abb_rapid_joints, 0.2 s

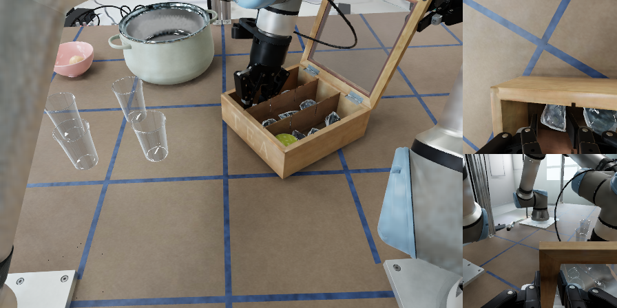R joints 58 -59 80 -40 -65 -172, 463 -367 239, -50 82 -29, 86 52 0, 24. L joints -124 -130 -79 -75 96 -65, 480 -71 41, -16 22 -96, 48 -83 -27, 38. Camera -146 -13 534, 70 0 -71, -3 -100 -3
T_ROB_R: MoveAbsJ [57.8,-58.9,79.5,-39.6,-64.7,-171.9], vmax, fine, tool0;
T_ROB_R: g_MoveTo 24.0;
T_ROB_L: MoveAbsJ [-123.6,-130.2,-79.0,-75.4,96.1,-65.5], vmax, fine, tool0;
T_ROB_L: g_MoveTo 38.2;

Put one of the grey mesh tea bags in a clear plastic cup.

T_ROB_R: g_MoveTo 0.0;
T_ROB_L: MoveAbsJ [-123.6,-130.9,-79.9,-73.7,96.2,-65.5], vmax, fine, tool0;
T_ROB_L: g_MoveTo 34.7;
